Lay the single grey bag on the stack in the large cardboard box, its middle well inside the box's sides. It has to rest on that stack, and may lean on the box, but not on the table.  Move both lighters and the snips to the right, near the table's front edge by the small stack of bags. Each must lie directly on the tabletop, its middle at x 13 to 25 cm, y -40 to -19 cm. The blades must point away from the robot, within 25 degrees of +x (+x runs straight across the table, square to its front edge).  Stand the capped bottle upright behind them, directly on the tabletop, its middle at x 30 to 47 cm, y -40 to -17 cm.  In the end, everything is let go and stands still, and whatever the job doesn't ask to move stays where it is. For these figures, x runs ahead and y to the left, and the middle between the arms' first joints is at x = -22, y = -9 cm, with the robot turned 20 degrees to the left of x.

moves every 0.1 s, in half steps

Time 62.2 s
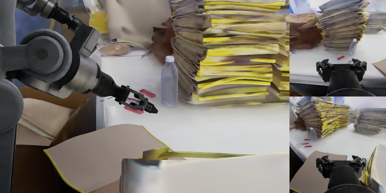C522 R498595472559556558569502428102e367556410 L456594631581557513517498401102e305547602

R501502521500500500493
R504506544500500500493
R505506579500496500495e539518483
R506508602e557528478
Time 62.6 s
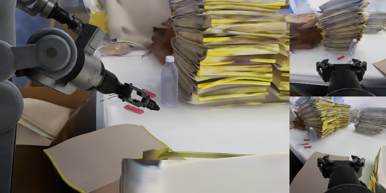C522 R500597482559557557568501427096e373559408 L456594631581557513517498401102e305547602

R504510625499494502500
R506512635501494503500
R508506640503492499500
R499520634497490501500
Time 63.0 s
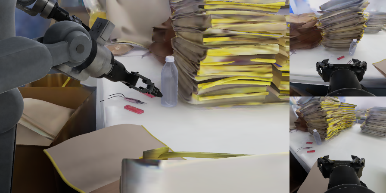C522 R502599507558557558569502428096e397565400 L456594631581557513517498401102e305547602

R501522635497492501500e711518477
R505520632496492500500e700530520
R506518630496492500500
R508514634498492499500
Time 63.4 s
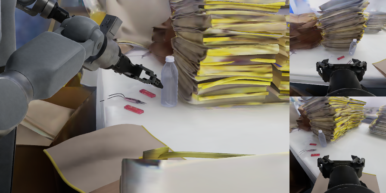C522 R503603530556559558571501430096e430570402 L456594631581557513517498401102e305547602

R509514637498494499500e629540602
R511516633e616532611
R513514634498494499500
R511516633499494502500
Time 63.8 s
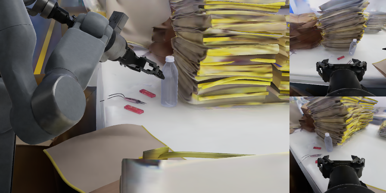C522 R506606560554560560574501432096e453579427 L456594631581557513517498401102e305547602

R512516631e562516623
R511518629497496501500e555508625
R510518617
R510516602
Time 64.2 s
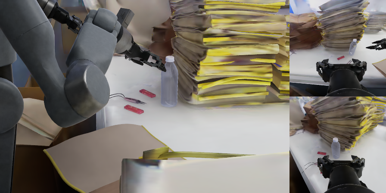C522 R508608582552560560575501434096e462581448 L456594631581557513517498401102e305547602

R507514576e535486571
R505510555497498501500e543476549
R508504526
R502500510
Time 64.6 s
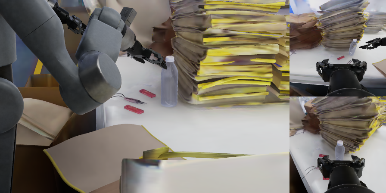C522 R509610593552561560576500435096e468578459 L456594631581557513517498401102e305547602

hold
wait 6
R510512511
R520524523
R537540535e536472528
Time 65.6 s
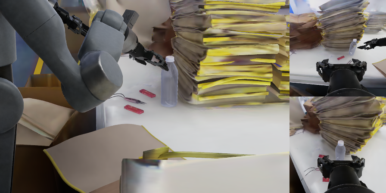C522 R511614597551561560576501435096e469577462 L456594631581557513517498401102e305547602

R545550545e544464538
R551548541
R544548538
R535538529
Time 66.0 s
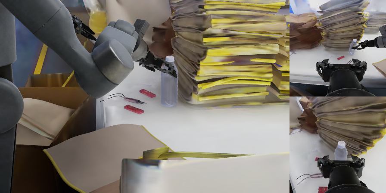C522 R519622606551561560576501435096e475572470 L456594631581557513517498401102e305547602

R529530522e526472530
R521520516e529470522
R521514512
R511512510
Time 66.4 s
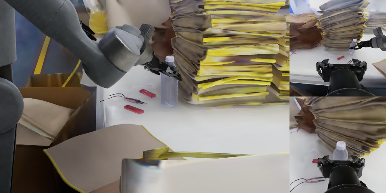C522 R523626609551561560576500435096e478569474 L456594631581557513517498401102e305547602

R507510508
R505504504e510488507
Re512488503
hold
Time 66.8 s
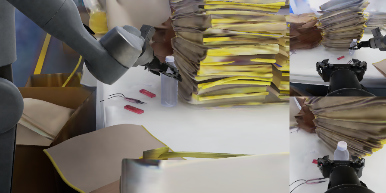C522 R524627610551561560576501435096e479567476 L456594631581557513517498401102e305547602

R503500497
R503502497
R503500497
hold
hold
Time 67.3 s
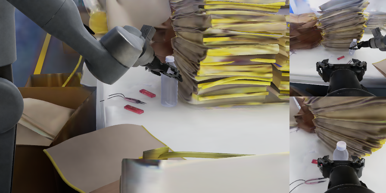C522 R524627610552561560576500435096e479567476 L456594631581557513517498401102e305547602

hold
hold
R500500500500500500460
R500500500500500500460
R500500500500500500460
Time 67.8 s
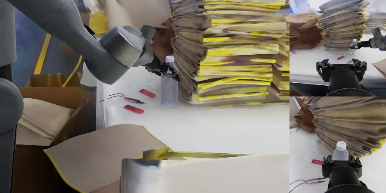C522 R524627610552561560576500435068e479567476 L456594631581557513517498401102e305547602

R500500500500500500460
R500500500500500500460
R500500500500500500460
R500500500500500500460
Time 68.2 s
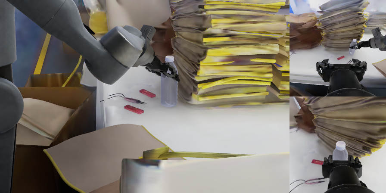C522 R524627610552561560576500435062e480567475 L456594631581557513517498401102e305547602

R499478497
R501454494
R500428467503504499490
R496420437503506499490
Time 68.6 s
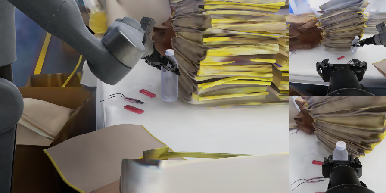C522 R524620606552562559575500433062e481566472 L456594631581557513517498401102e305547602

R488450402503508499490e514494407
R484478382503512499490e502498391
R492498366500512500490
R499498369502512501490
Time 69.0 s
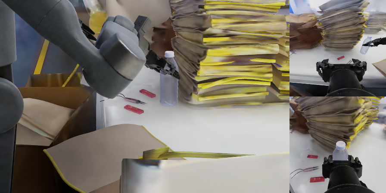C522 R522615583557562554569500428062e482566452 L456594631581557513517498401102e305547602

R527492371503514499490
R537494374502512501490
R550496373500514500490
R557494377501514498490e473474406
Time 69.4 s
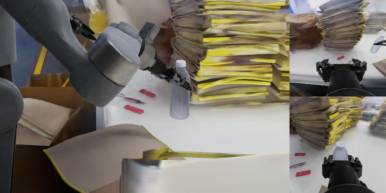C522 R530615556562562549562500421062e479561429 L456594631581557513517498401102e305547602

R557496381501512498490e469472411
R562498377500514500490
R563496375500514500490
R563494375501514498490
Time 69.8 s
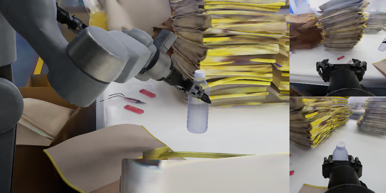C522 R543615529566562543554501416062e473552410 L456594631581557513517498401102e305547602

R563496375501514498490e464460430
R562498377500514500490e461464438
R563498373498516499490
R564496371499516497490
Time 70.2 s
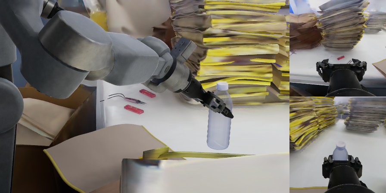C522 R554615504570561537546501411062e466543398 L456594631581557513517498401102e305547602

R557512387499512497490
R552528398498510499490
R534540432500508500490
R523542455e487518500
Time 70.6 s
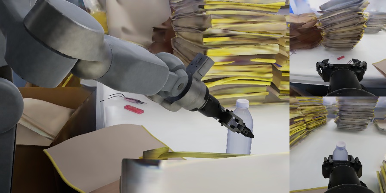C522 R563619488572561532540500408062e464538393 L456594631581557513517498401102e305547602

R508540482e489524504
R505534489
R506520496
R502516496
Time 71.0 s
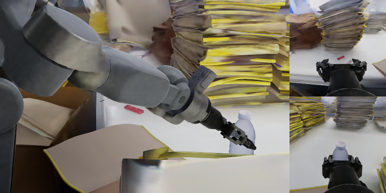C522 R564626485573561532540500408062e462541394 L456594631581557513517498401102e305547602

R500510500
hold
hold
hold
hold
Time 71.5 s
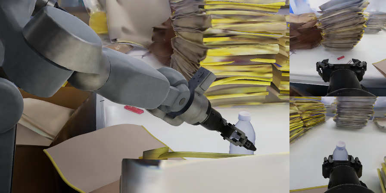C522 R564627485573561532540501408062e462542394 L456594631581557513517498401102e305547602

R499502502499500502529 L500500500500500500460
R500502500499500502529 L500500500500500500460
R500502500500500500525 L500500500500500500463
R500498500500500500509 L500500500500500500483
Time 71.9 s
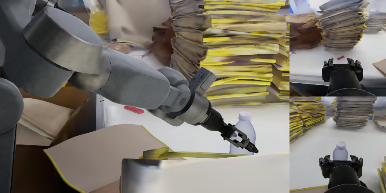C522 R564627485573561532540501408088e462542394 L456594631581557513517498401060e305547602

L500500500500500500494
hold
hold
hold
R487482494 L490508484492502498500
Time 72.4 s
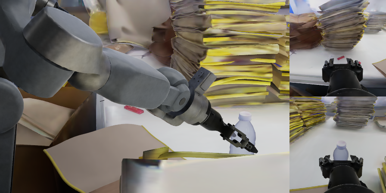C522 R563627485572562532540501408088e462541394 L456595630582557512516497401057e305546602

R476464489 L478518468484504497500
R458436481 L462532449471508495500e467452491
R446416475501498498500 L451538435462510496500e465440495
R437406460503486493500 L437552427459512498500
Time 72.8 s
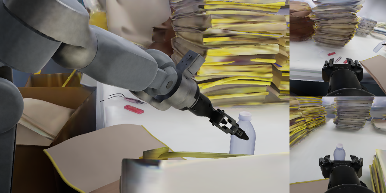C522 R555613481572560534541502409088e458526387 L448600617584554493508474404057e299540599

R432404446505478489500 L434554419454512494500
R439424432503474488500 L431558415452512495500
R443440434504470486500 L432562413451512497500e492486494
R458464439502478490500 L440562410452514500500
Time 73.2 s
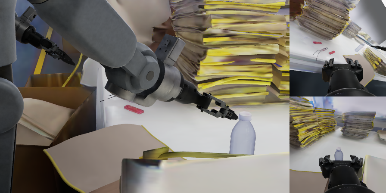C522 R544598471570551550557502418088e452498381 L437609600585544470498446416057e296536595

R473478450501486494500 L442566407453516502500
R488490474499492497500e502458510 L453564406453516502500
R496502485e506480507 L460568402454516505500
R500500500 L471568401455518508500
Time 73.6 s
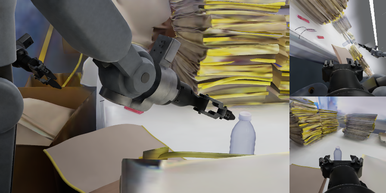C522 R541596465568550554562500422088e451487382 L427620579579530446489421440057e300542599

L477568399456520510500
L485568398458520514500
L491570396460522515500
L502568397462522515500
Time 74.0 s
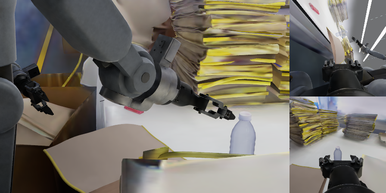C522 R541595465568550554562500422088e451487382 L424634554565514425490404473057e313559600

L508570398463522518500
L509562409468520516500e590572500
L510556421474518514500e591560505
L504544444482516511500
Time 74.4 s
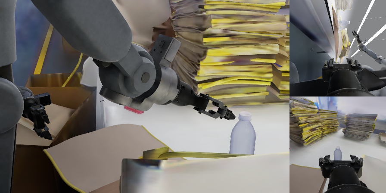C522 R541595465568550554562500422088e451487382 L427645536553502415497400496057e329573599

L502534457487512509500
L499522482493504506500
L498508495e513502510
L497504501e505494513
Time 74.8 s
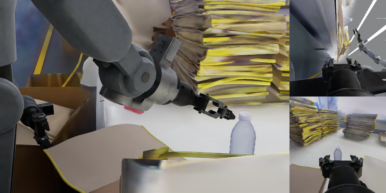C522 R541595465568550554562500422088e451487382 L427648532550499414500400501057e335577598

hold
hold
hold
hold
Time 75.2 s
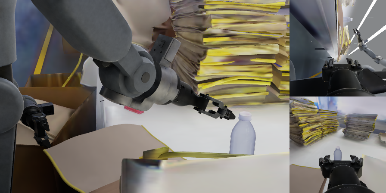C522 R541595465568550554562500422088e451487382 L427648532550499413500400501057e336577598

hold
L510500483
L521500464
L531494442
L537494435e520512494
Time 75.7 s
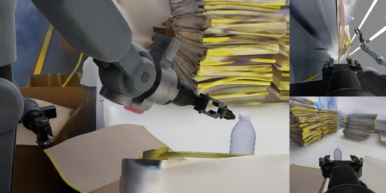C522 R541595465568550554562500422088e451487382 L430649526550500413500400500057e337579596

L533494443e523510502
L523496455
L517498468
L514496474
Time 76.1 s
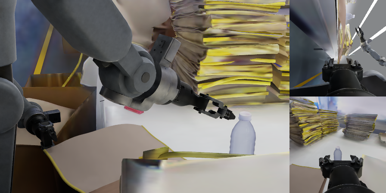C522 R541595465568550554562500422088e451487382 L436648516550500413500400500057e340581595

L510498483e515500511
L509496486e516498518
L503500493
L500500496
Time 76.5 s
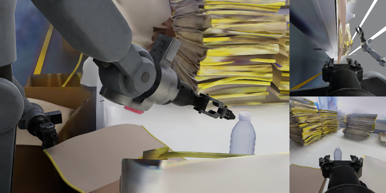C522 R541595465568550554562500422088e451487382 L437648514550499413500400501057e343581596

L500500500
hold
L500500500500500500460
L500500500500500500460
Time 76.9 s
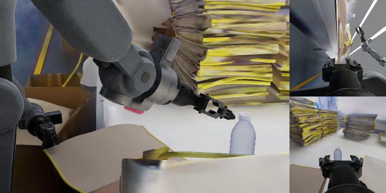C522 R541595465568550554562500422088e451487382 L437648514550499413500400501036e343581596

L500500500500500500460
L500500500500500500474
L500498500500500500481
L500498500500500500481
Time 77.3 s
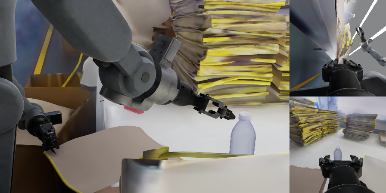C522 R541595465568550554562500422088e451487382 L437648514550500413500400500020e342580597

L500498500500500500481
L500476504
L498454508
L495420524499496497490
L491398533499494497490e450440560
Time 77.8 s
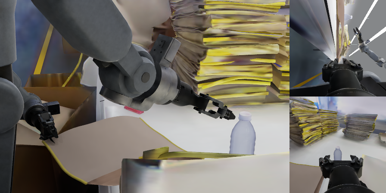C522 R541595465568550554562500422088e451487382 L436641516551500414501400500020e337577600

L477418569499480497490e435424560
L466444597500466496490
L454480613500458500490
L460490620500456500490
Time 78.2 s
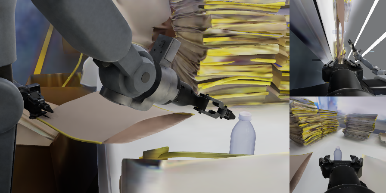C522 R541595465568550554562500422088e451487382 L430629539572500431500400500019e321560609

L459496622500454500490
L456498623500454500490
L455502625502454501490
L456502627502454501490e449466467
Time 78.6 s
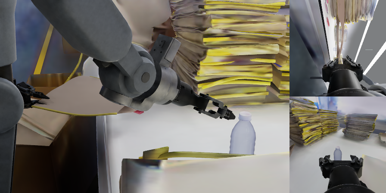C522 R541595465568550554562500422088e451487382 L421629565591499459500400501018e311550606

L454502627502454501490e451474459
L456500627502452501490
L456500627502452501490
L456500627502452501490
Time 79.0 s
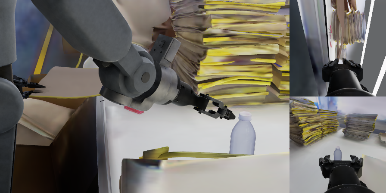C522 R541595465568550554562500422088e451487382 L413629591600500493500400500018e302546598

L454502627502450501490
L456500627502448501490e466500431
L458500624501448503490e469504424
L456498627501446503490
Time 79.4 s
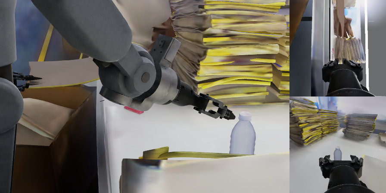C522 R541595465568550554562500422088e451487382 L403630618595502531502400501018e296546586

L460494625502446501490
L461494621502446501490
L463496617502446501490
L466496616504448502490e507534437
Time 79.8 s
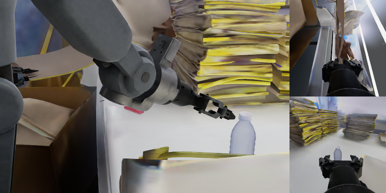C522 R541595465568550554562500422088e451487382 L394631643575504566504400502018e296550575

L468510615502448505490e521550441
L465524618501446507490
L473560596500458509490
L479592574497470512490
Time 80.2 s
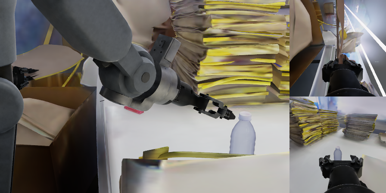C522 R541595465568550554562500422088e451487382 L389640664549508587509400504018e304562567

L480620544493482519490
L489630519493492521490
L493636506492498518490e569560503
L492636503492502518490e577560505
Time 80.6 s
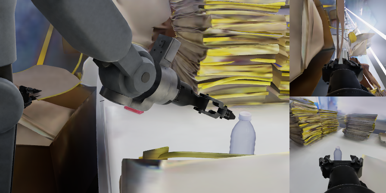C522 R541595465568550554562500422088e451487382 L388666668543518588520403510018e317575569

L488626501492500518490
L488612503494500517490
L494584499496502514490
L491566500495500511490
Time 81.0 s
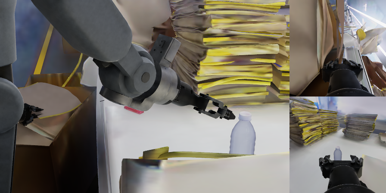C522 R541595465568550554562500422088e451487382 L387686668541526587530406514018e330583572

L491546500497500507490
L498534499
L497522501498502504490
L496518500
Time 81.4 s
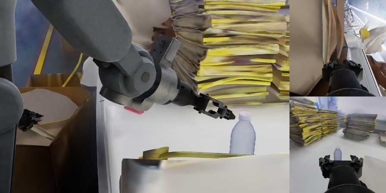C522 R541595465568550554562500422088e451487382 L387692668541529587532407516018e336586573

L497508501
hold
hold
hold
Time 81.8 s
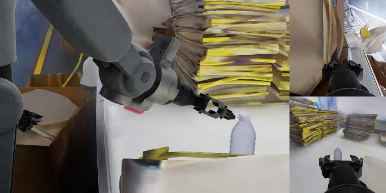C522 R541595465568550554562500422088e451487382 L386693668541529586533407516018e337586574

L501500498502500501540
L500500500502500501540
L500502500500500500540
L498502499500500500540
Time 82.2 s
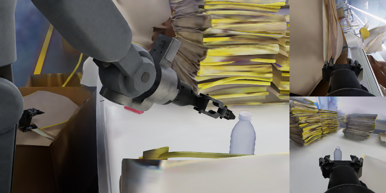C522 R541595465568550554562500422088e451487382 L386693668541529587533407515056e338586574

L500500500500500500540
L502500501500500500535
L500500500500500500520
L500500500500500500508
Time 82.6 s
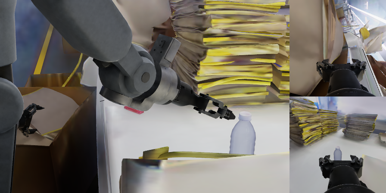C522 R541595465568550554562500422088e451487382 L387693668541529587533407515101e338586574

hold
hold
hold
hold
L492510483
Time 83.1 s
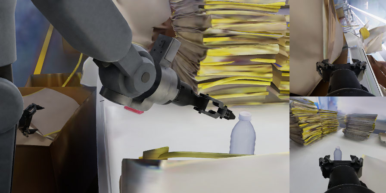C522 R541595465568550554562500422088e451487382 L386692668541528587533407515102e337586573

L485520466
L472508441
L464488430
L464466426
